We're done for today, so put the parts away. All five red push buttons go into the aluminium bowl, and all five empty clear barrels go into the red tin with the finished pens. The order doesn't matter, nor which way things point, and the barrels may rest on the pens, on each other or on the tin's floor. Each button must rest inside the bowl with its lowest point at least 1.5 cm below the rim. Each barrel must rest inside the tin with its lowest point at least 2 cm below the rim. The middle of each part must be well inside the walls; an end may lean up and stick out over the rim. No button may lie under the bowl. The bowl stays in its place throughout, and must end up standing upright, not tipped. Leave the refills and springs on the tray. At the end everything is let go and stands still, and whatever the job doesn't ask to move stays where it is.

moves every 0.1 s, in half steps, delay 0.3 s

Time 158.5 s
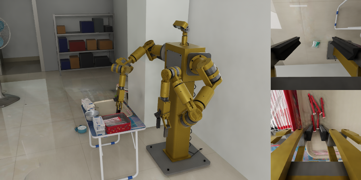C520 R467714688486599493471503596021e486633760 L542687569497600502467498594092e581641542

hold
R494500498501500498507
R489500496500500500507
R485500494500500500506
R481500493
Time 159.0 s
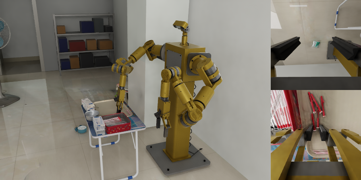C520 R467714688487599493471503596022e486633760 L542687569497600502467498594092e581641542

R487498495
hold
hold
hold
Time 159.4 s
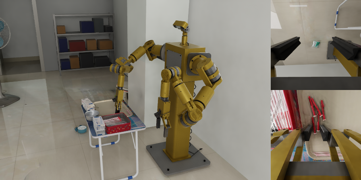C520 R464714687487599493471503596027e486632759 L542687569497600502467498594092e581641542

R502500501498500499495
R502500501498500499495
R499500502500500500492
R502500501500500500492
R501500498500500500492
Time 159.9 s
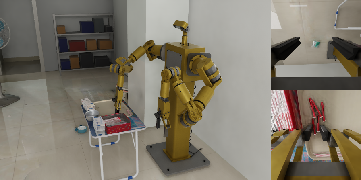C520 R464714687487599493471503596024e486632759 L542687569497600502467498594092e581641542

R500500500500500500492
R502500501500500500493
R503504503500500500494
R502500501500500500495
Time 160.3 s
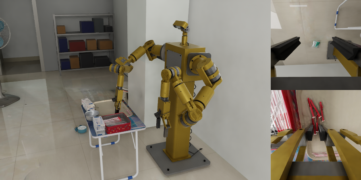C520 R463714688487599493471502596014e486632760 L542687569497600502467498594092e581641542

R502500501500500500495
R502500501498500499506
hold
hold
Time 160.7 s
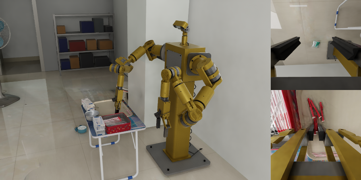C520 R463714688486599494471502596012e486632760 L542687569497600502467498594092e581641542

hold
hold
R494482498
R488464498
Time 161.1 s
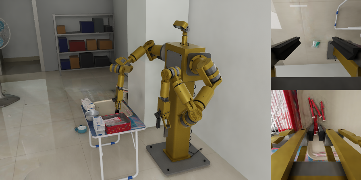C520 R464713688487599493471503596012e486631760 L542687569497600502467498594092e581641542

R455444496496498505500
R424430493493496508500
R402426494488496510500
R396426493484494513500
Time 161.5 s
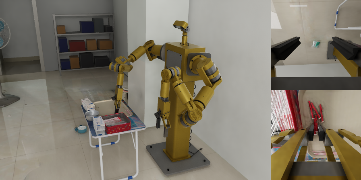C520 R460708688486599492470503595012e484628760 L542687569497600502467498594092e581641542

R389430500486494516500
R389432500486496516500
R403464498487496512500
R413494498490496511500
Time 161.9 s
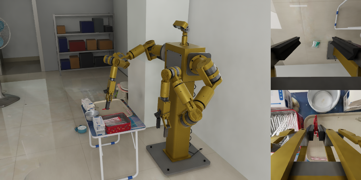C520 R439693686478596482464509593012e477622765 L542687569497600502467498594092e581641542

R437548496492498510500
R456590492492496510500
R478598496493496506500
R491588501497498503500
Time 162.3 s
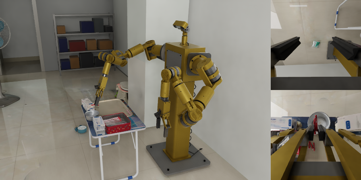C520 R420690683469591471460515590012e473623771 L542687569497600502467498594092e581641542

R499564497
R503542497
R503518497
R504504500
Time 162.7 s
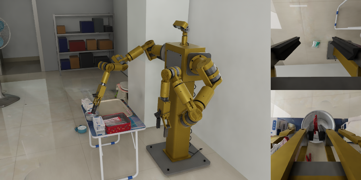C520 R417708683466589468458516589012e474632774 L542687569497600502467498594092e581641542

R501500498
hold
hold
hold
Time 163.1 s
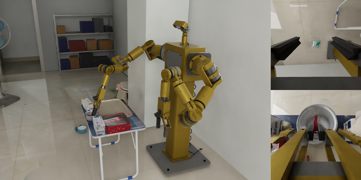C520 R417710682467589468458516589012e475633774 L542687569497600502467498594092e581641542

hold
R500500500500500500530
R500500500500500500530
R500500500500500500520
hold
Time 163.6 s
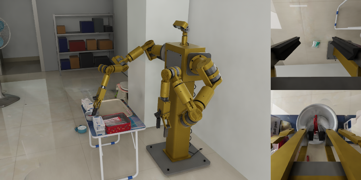C520 R417710682467589468458516589021e475633774 L542687569497600502467498594092e581641542

hold
hold
hold
R503478503
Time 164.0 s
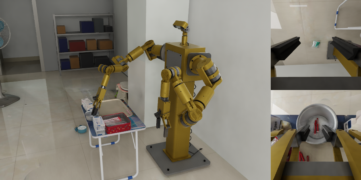C520 R417710682467589468458516589040e475633774 L542687569497600502467498594092e581641542

R504454508
R528440506508496496500
R550436508513494494500
R585464500516490491500
R610502502521488489500
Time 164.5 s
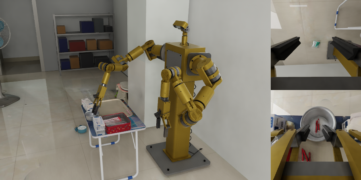C520 R420704685469591471458514589040e475630773 L542687569497600502467498594092e581641542

R618528499521488489500
R613540495516490491500
R574542495508494495500
R534542495
